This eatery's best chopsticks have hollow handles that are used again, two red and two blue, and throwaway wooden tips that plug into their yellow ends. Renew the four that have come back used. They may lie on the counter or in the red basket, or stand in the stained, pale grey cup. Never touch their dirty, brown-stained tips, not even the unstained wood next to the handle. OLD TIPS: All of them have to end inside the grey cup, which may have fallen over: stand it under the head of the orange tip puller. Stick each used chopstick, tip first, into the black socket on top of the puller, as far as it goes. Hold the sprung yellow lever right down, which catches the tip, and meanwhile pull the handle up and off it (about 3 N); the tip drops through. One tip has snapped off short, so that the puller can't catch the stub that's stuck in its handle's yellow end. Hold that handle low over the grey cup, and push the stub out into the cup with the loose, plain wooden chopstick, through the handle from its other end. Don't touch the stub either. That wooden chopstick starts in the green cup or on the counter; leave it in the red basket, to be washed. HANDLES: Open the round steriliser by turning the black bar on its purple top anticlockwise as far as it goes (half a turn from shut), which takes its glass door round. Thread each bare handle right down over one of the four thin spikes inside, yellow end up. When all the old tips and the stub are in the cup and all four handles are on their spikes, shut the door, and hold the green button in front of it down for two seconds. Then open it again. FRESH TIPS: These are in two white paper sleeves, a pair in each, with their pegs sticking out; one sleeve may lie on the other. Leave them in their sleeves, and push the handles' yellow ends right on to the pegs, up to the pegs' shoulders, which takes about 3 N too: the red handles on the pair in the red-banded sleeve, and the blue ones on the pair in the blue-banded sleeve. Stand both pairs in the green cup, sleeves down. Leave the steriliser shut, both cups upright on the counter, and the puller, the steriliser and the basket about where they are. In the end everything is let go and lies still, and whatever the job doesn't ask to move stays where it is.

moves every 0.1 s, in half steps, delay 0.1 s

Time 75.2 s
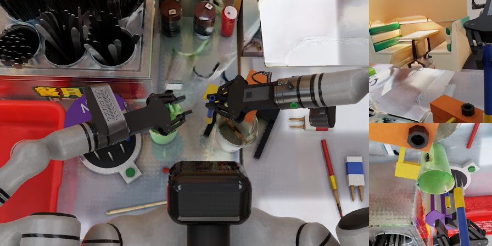C571 R509725340417555512485499401011e617698300 L499743346584533543542510410027e397712268

R486496495 L476498455512486467500
R496494500 L479500447508484460500
R496494498 L483494449508484460500
R496496498 L487494471503488474500
R496496500 L497494480505490474500
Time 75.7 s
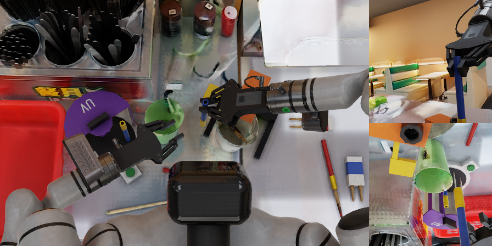C571 R506725339417555512486500401011e616700301 L495744333584506553553506415028e417725239

R496496500 L503494474512490471500
R498496500 L515492489507490474500
R498494500 L520488509503494484500
R496494500 L519490517502496492500
R496494500 L515494513502498494500
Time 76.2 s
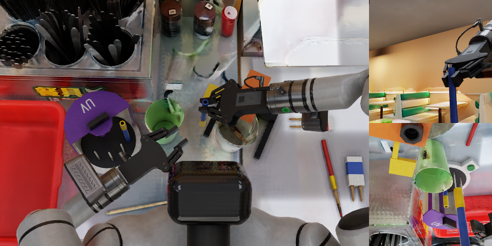C571 R506726339417555512486500401011e616700301 L498742331580487559559501419028e430730235

R498496500 L511498511
R498496500 L510498509502498496500
R498496500 L510498509
R496494500 L510498507502498496500e494502508
R496494500 L508498508e489502509
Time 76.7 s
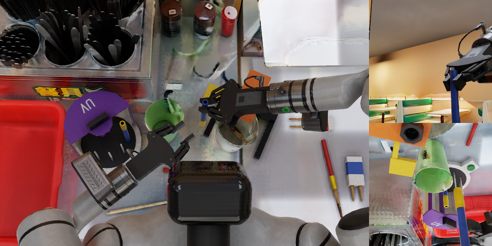C571 R506725339417555512486500401011e616700301 L501741333579483559560500420028e433732237

R498496500 L504502508
R498496500 L502500504
R498496500
R498496500
R498496500
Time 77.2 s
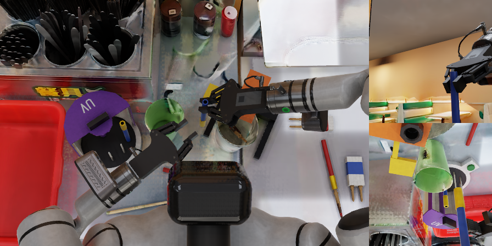C571 R506725339417555512486500401011e616700301 L502741333579482559560501420028e432732238

R498496500
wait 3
L513500513
L523498521
L527494521
L515496513
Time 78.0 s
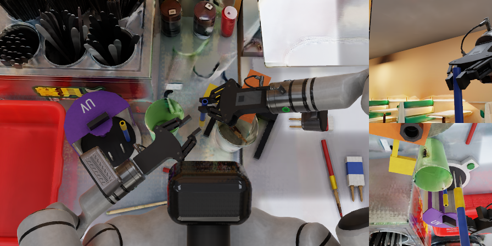C571 R506725339417554512486500401011e616700301 L505741337578483560561500420028e432733239

L514496509e487502511
L514496509e483500513
L512496509
L510498509
L510498507
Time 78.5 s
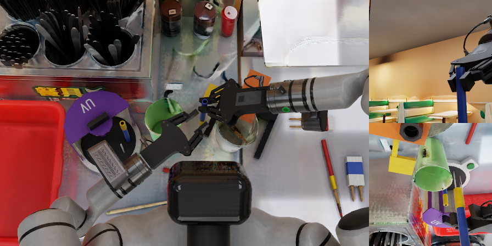C571 R506725339417554512486500401011e616700301 L507740339578483560561500420028e431734242

L512498507
L510498507
L510496507e485500511
L506498504e484498509
hold
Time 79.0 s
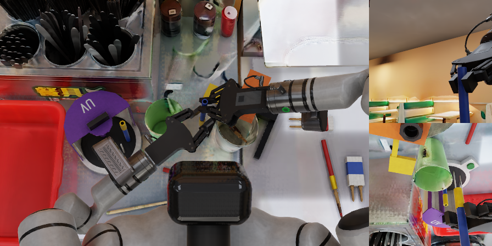C571 R506725339417554512486500401011e616700301 L510740341578483560560500420028e431735244

L500502500500500502472
L500500500500500502472
L500500498500500500483
L500502498500500500490
L500502500500500500490
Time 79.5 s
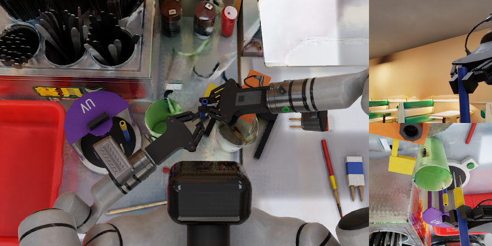C571 R506725339417554512486500401011e616700301 L510740340578483560561500420011e430734244

L500502500500500500490
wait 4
R500500500500500500516
R500500500500500500516
R500500500500500500513
hold
hold
hold
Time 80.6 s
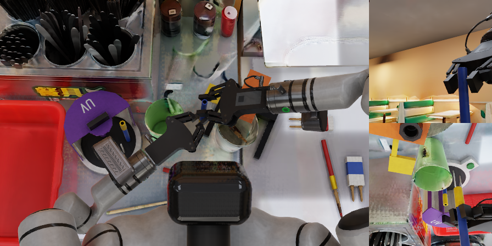C571 R506725339417554512486500401025e616700300 L510740340578483560561500420011e430735244

hold
R530498496
R559494491
R563498491
R561496491
R569494490
R561496491 Le486498507
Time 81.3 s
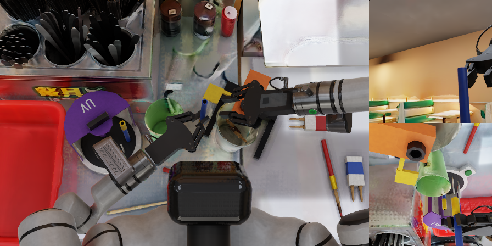C571 R520722337416553512486501401025e621700292 L510740340578483560561500420011e429734244

R530500494 Le486498507
R508500496
L470508494492490500490
L442516489486480499490
L450518491488484499490
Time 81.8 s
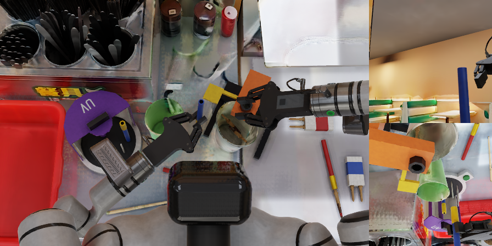C571 R524722336417554512486500401025e622699288 L506740340576484563564498423011e428733242

L451516487486482499490
L439512483484478499490
L455514488486484499490
L482508495464498466490
L498502498437506431490
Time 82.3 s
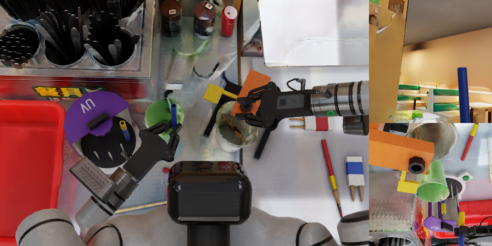C571 R524722336417554512486500401025e622699287 L495743337566491575573483434011e430726230

L498502500430508420490
L498502500430510420490
L498502500430510418490
L498504500428510420490e473494515
L498504500428510420490e475494513
